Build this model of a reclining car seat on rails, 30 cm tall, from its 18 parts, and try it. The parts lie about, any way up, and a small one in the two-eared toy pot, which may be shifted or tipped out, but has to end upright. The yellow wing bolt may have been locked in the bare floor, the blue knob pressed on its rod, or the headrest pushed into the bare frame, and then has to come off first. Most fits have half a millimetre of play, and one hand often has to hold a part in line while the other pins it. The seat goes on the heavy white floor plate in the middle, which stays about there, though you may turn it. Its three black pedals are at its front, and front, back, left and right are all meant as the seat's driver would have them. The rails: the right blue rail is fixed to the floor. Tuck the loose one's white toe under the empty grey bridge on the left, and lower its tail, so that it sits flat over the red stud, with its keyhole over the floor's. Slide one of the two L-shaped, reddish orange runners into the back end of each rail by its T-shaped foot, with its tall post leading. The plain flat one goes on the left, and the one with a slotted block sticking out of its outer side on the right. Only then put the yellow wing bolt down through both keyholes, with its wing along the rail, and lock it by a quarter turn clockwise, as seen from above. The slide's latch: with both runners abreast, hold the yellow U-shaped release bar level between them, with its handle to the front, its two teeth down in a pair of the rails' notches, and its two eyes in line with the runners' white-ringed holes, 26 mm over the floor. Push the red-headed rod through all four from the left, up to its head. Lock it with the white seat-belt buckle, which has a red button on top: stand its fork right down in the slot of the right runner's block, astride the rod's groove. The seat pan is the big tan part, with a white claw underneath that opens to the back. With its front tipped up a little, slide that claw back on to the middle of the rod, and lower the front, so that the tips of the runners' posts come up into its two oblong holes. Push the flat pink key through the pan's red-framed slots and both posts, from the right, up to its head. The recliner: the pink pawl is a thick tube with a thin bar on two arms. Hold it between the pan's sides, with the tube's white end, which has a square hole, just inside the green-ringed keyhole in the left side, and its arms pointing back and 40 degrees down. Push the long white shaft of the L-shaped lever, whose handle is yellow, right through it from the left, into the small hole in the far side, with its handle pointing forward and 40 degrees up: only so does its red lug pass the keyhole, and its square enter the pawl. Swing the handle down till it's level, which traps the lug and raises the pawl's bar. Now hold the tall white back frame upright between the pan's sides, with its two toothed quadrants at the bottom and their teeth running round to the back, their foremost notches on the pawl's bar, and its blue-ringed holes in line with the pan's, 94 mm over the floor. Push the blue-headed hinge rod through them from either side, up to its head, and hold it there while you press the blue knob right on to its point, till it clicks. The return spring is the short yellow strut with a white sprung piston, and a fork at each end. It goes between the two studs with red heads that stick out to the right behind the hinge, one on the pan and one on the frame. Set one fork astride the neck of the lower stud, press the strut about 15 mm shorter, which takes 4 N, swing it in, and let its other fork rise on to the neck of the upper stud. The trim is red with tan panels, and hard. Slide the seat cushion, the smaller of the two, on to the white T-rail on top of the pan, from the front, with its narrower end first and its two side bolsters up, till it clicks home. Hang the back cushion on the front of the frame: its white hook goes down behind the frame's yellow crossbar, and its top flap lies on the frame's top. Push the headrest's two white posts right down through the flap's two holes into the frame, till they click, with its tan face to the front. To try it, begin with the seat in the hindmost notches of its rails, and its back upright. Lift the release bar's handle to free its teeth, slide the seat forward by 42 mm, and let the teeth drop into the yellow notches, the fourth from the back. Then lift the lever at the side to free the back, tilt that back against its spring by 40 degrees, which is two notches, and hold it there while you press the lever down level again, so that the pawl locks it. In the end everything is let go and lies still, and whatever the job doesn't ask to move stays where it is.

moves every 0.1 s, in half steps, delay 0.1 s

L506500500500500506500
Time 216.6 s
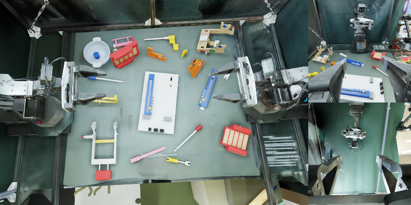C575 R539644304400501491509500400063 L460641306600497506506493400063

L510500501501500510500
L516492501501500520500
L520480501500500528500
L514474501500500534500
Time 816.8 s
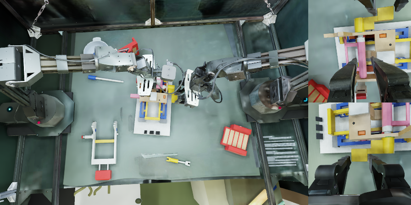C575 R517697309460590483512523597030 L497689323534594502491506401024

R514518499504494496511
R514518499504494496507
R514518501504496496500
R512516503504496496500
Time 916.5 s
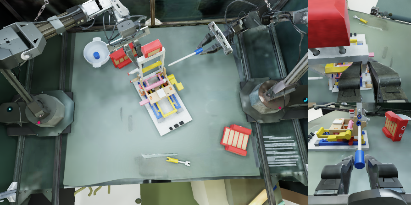C575 R541690359415534459457501590018 L484662328537554424411498455008

R487502491 L494512500
R487504491 L492512500496500496492
R488502493 L494512500
R488502493 L494512502
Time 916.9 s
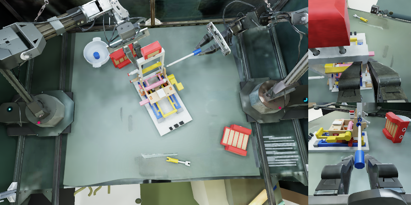C575 R539690358415534459456500590018 L484664328537554424411499455008

R489502491 L496510500
R493504492 L496508502
R496504496 L496510500
R498504496 L496510500
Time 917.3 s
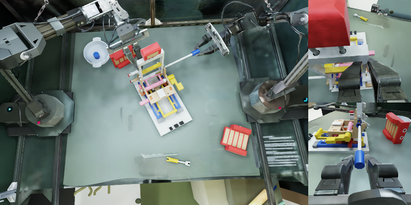C575 R538690358415534459456500590018 L484665328538554425411499455008

R500504494 L496510500
R498502496 L496510500
R498502496 L496512500
R498502496 L496508502
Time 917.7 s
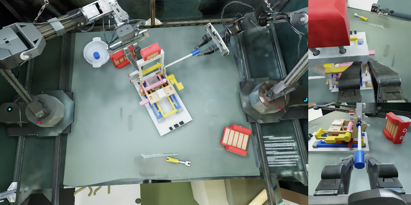C575 R538690358415534459456500590018 L484666328538554425411500455008

R498502496 L496508500
R498502496 L498506500
R498502496 L496508502
L496508502
L496506502
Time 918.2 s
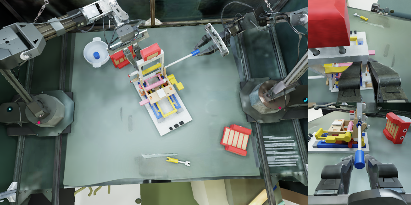C575 R538690357416534458456501590018 L484666328538554425411500455008

L496506500
L496508502
L496508502
L498506502
L496506502
L496506502
L498506500
L496508502
L496508500
L496508502
L496506502
L496506502
L496508500
L498506502
R500500498502500500490 L498508502
L498508502494500502492
R500498496502502502490 L496510502494502502492
R500496496 L498512502494502502492
R500496496 L498512504494502502492
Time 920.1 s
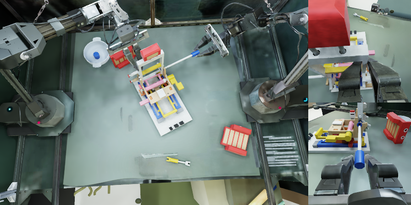C575 R538690357415533459456500590018 L484666328538554425411500455008

R500496498 L500514504492502501492
R500494500 L498514504492502501492
R500494500 L500510504494502502492
R500494500 L500508504
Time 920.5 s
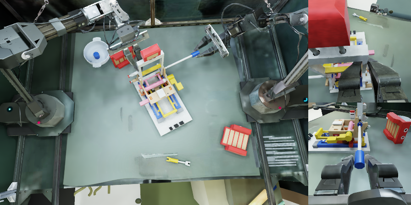C575 R538691357415533459457500590018 L484666328537553424410499456008

R500494500 L500508504
R500494500 L500510504
R500494500 L500508504
R500494500 L500508504
R500494500 L500508504
R500494500 L500508504
R500494500 L500506504
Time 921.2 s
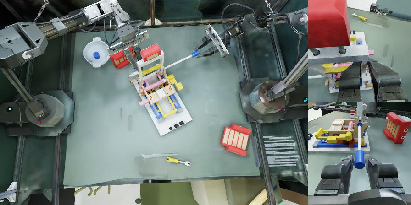C575 R538691357415533459457500590018 L484667328536553423410498456008

R500494500 L500504502
R500496498
hold
hold
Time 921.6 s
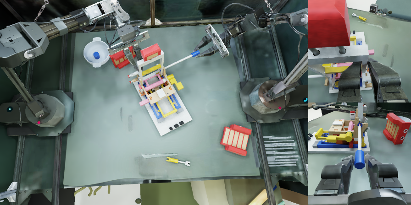C575 R538690357415533459457499590018 L484667328536552423410498456008

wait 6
L500498500502498500492
L498498500
L498498500504496500492
hold
L496496498
L496496498
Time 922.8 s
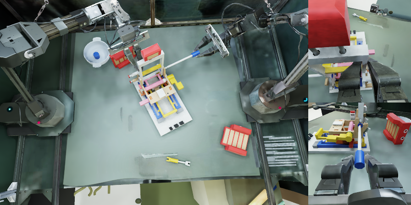C575 R538690357415533459457499590018 L484668329537552423410498456008

L496494498
L496494500
L496496500
L496494498
L496494500
L496494500
L496494498
L496494500
L496494500
L496494500
L496494498
L496494500
L496494500
L496496500
R500500502 L496494498
R498500504 L496490498
R498498504 L496492498
L496492500
L496492500
L496492498
L496492498
L496492498
R500500504 L496492500
L496492498
L496492500
L496494500
L496494498
L496492498
L496492498
L496494500
L496494498
L496496500
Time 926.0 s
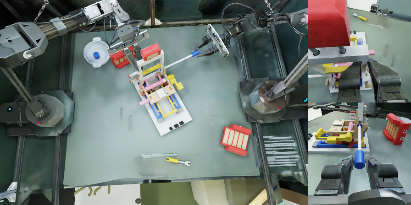C575 R538690357415533459456499590018 L484667328537552423410498455008

L498498500
L496498500
hold
L496496500
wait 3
L498498500
hold
hold
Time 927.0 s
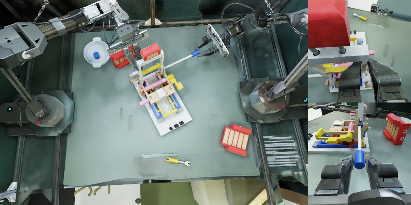C575 R538690357415533459456499590018 L483667328538553424411499455008

hold
R498502502
R496500502 L498502500
R496500502 L498502500
R494498504
R494498502
hold
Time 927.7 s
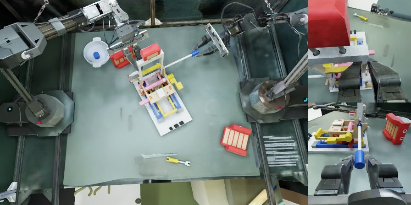C575 R537690358415533459457499590018 L483667328538553424411499455008

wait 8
R496500500
R494500498
R492500498500498500490
R492500498
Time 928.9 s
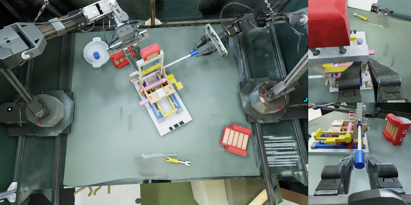C575 R536690357415533459456499590018 L483667328538553424411498455008

R494502498
R494502496
R494502498
R492502498
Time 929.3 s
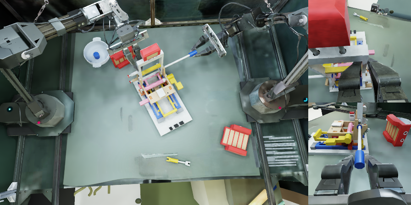C575 R535690357415534459456498590018 L483667328538553424411498455008

R492502498
R492502498
R490500495
R490500495
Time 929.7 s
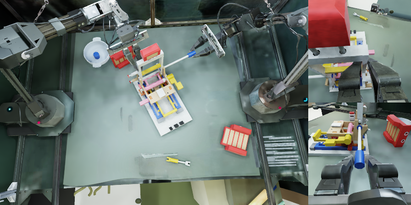C575 R534690356415534459456498590018 L483667328538553424411498455008

R490500495
R490500495
R490500495
R492500498
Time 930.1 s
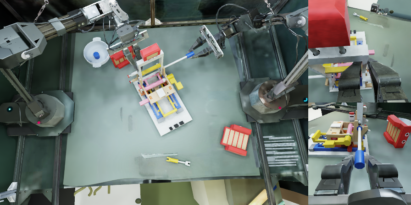C575 R532690355415534459456498590018 L483667328538553424411498455008

R492500498
R496502498
hold
hold
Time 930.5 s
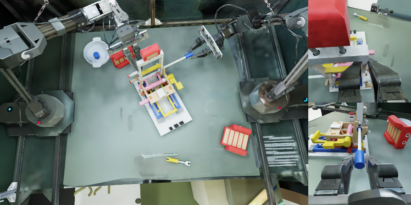C575 R531690355415534459456498590018 L483667328538553424411498455008

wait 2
R494500498
R488500495
R481500491
R479502489
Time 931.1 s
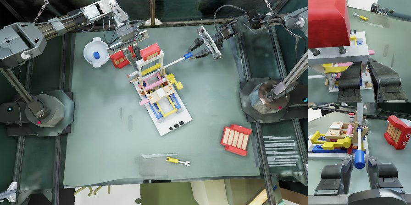C575 R529690354415533459456498590018 L483667328538553424411498455008

R477500487
R477500489
R477502489
R477502489
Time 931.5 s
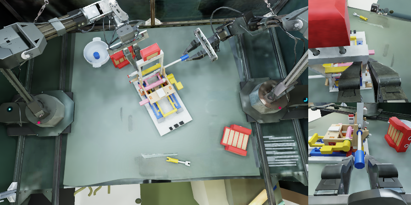C575 R525690352415533459456498590018 L483667328538553424411498455008

R477500489
R475500488
R477500489
R477500491
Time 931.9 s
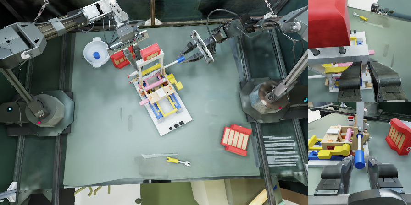C575 R521690349415533459456499590018 L483667328538553424411498455008

R484502493
R486500493
R488502493
R484502493
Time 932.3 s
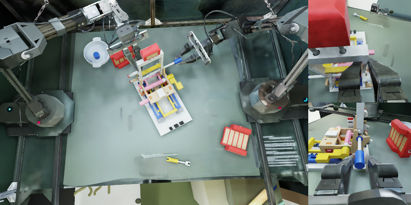C575 R518690348415533459456498590018 L483667328538553424411498455008

R488502495
R490500495
R490502495
R488502495
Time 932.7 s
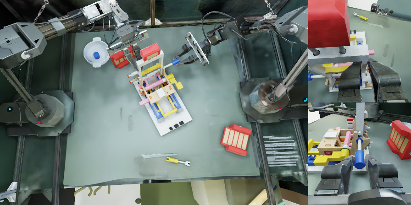C575 R516690347415533459456498590018 L483667328538553424411498455008

R494500498
hold
hold
hold
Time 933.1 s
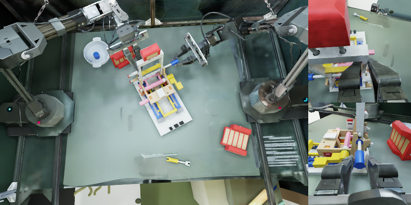C575 R515690347415533459456499590018 L483667328538553424411498455008

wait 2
R498502500
R496500498500498498490
R494502498
R492500496
R492500496
R492500496
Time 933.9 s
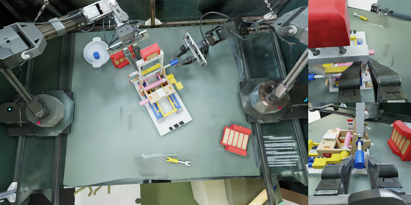C575 R514690346416534458455499589018 L483667328538553424411498455008

R492500496
R490502495500498500490
R488500493
R488502493
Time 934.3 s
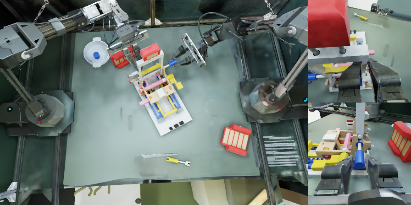C575 R513690346416534458455499589018 L483667328538553424411498455008

R488502493
R489502491
R487500489
R487500491
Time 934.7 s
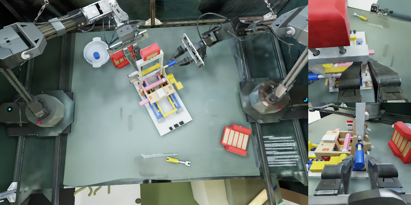C575 R511690345416534458455499589018 L483667328537553424411498455008

R488500493
R490502493
R492500494
R496502496
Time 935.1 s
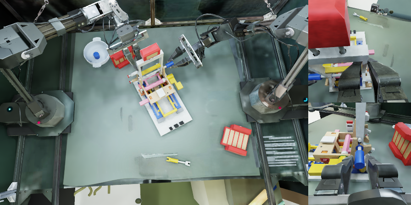C575 R510690344416534458455499589018 L483667328538553424411498455008

R498502496
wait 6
R496500498
R494500496
R492502494
R492500496
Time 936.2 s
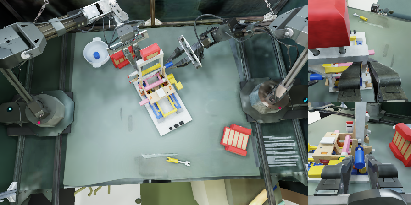C575 R509690344416534458455499589018 L483667328538553424411498455008

R492500496
R492502496
R492500496
R492500496
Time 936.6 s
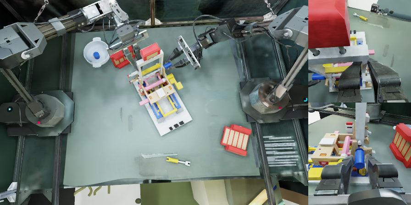C575 R508690343416534458455499589018 L483667328538553424411498455008

R496502496
hold
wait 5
L500500502500500500514
R502502498 L498502502500500502513
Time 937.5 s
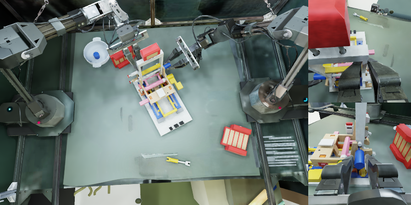C575 R507690343416534458455499589018 L483667328538553424411498455009

L500500502500500500510
hold
hold
hold
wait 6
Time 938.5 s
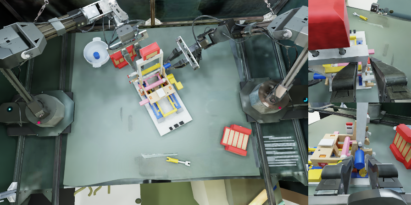C575 R507690343416534458455499589018 L483667329538553424411498455020

L495496510
L491492519
L482484539
L475480553500498502500
L469488552499494512500
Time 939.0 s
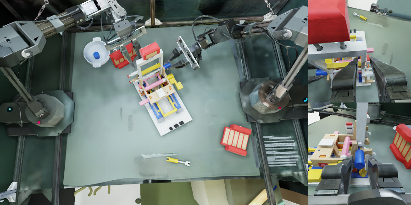C575 R507690342416534458455499589018 L480664334538553424411499455020

L469498548501492518500
L472514532502488528518
L472524524502482534518
L471530520504480538510
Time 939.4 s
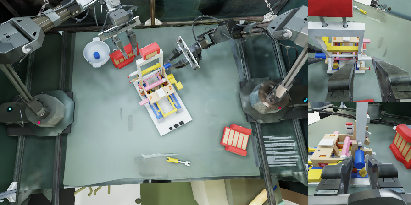C575 R507690342416534458455499589018 L475665341536558427416486448036

L471530518504480538500
L469528520504478538500
L467526520506476536500
L465526518506476536500
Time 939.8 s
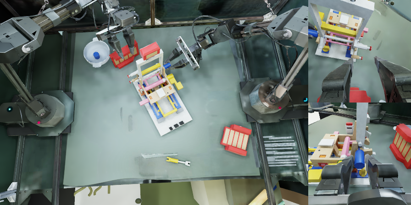C575 R507690342416534458455499589018 L470670345530567432429468437037

L463522518506476536500
L463520518506476534500
L461520518508476535500
L461520520508474535500
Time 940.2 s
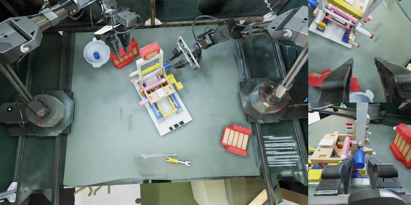C575 R507690342416534458455499589018 L465674348525575438448457426037

L461518520508474535500
L461516520510472533500
L459516519510472533500
L459514521510472533500
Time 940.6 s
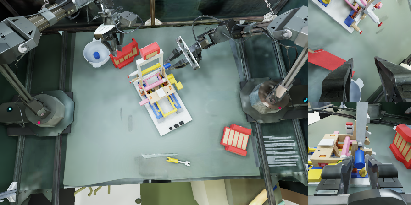C575 R507690342416534458455499589018 L458678352518582446471452417037

L457514521512472531500
L457512521512472531500
L457512521512472531500
L457510521512470529500
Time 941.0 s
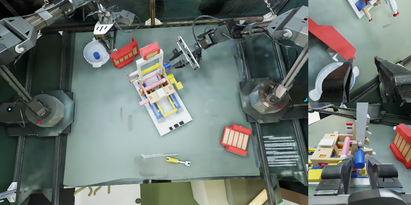C575 R507690342416534458455499589018 L452680356511587453496453412037

L457510521514470529500
L456508525516470529500
L456508523514470529500
L456506523516470527500
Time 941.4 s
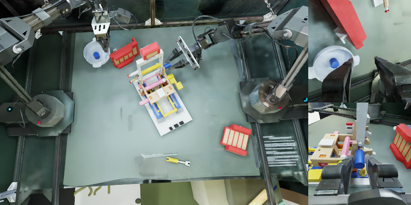C575 R507690343416534458455499589018 L445682360504592461521461410037

L454506523516468527500
L454514525518468525500
L456524527518468525500
L456538527520470525500
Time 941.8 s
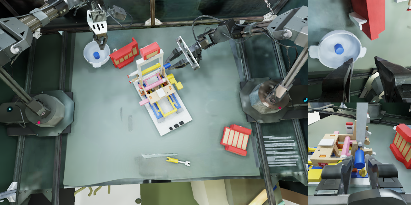C575 R507690343416534458455499589018 L439684365496595469544474414037

L458544523519472523500
L467538518515480517500
L469534514511484513500
L471532512511486513500
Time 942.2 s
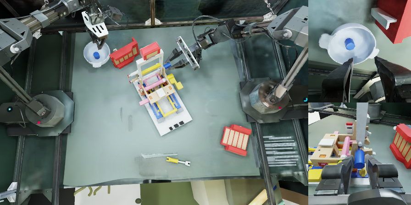C575 R507690342416534458455499589018 L434690368491597477558486419037

L473530510509488513500
L475528508507490512500
L478526507507492510500
L482522505505494508500
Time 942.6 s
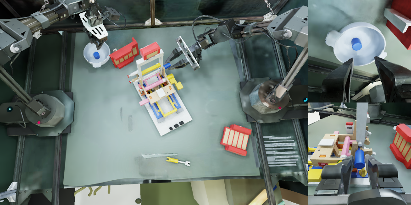C575 R507690342416534458455499589018 L431694370488597481563493423037

L484520503503494508500
L482520503503494508500
L482520505505494508500
L482520503503494508500
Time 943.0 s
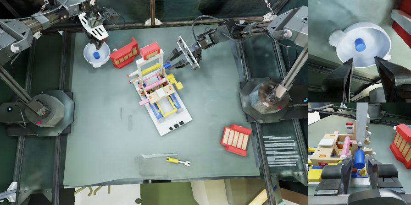C575 R507690342416534458455499589018 L430696371486598483566496425037

L486516501504496506500
L486512499502498506500
L490510499
L490510497
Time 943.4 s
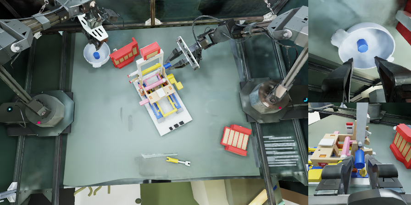C575 R507690342416534458455499589018 L429697371486598484567498426037

L490508499
L490508499
L492508498
L492508500
L492508498
L490508499
L492508500
L490508499
L492508500
L490508499
L492508500
L490508499
L490508497
L490508499
L492508500
L492508500
L494506498
L492506498
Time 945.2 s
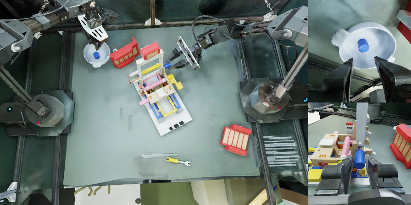C575 R507690342416534458455499589018 L428697371485598484567498426037

L494506498
L494506500
L494504498
L496504500
L494506498
L496504500
L496504500
L496504500
L496504500
L494504498
L496504500
L496504500
L496504500
L494514498
L492526496500496502500
L493542492
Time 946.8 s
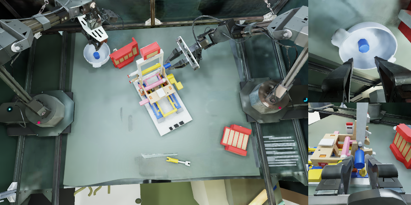C575 R507690342416534458455499589018 L428699371485597484568499427037

L491548489500494502500
L493536492
L492532494500496502500
L494530494
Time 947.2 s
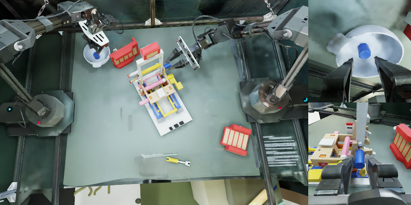C575 R507690342416534458455499589018 L427705370485597484570499428037

L492530494500496502500
L494524494
L494522494
L492522494
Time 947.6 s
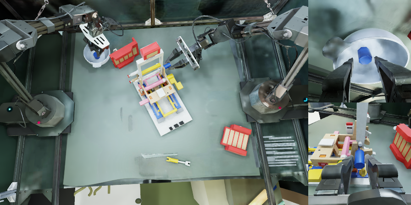C575 R507690342416534458455499589018 L427709369485598484571499429037

L494520496
L494516496
L494514494
L492514496
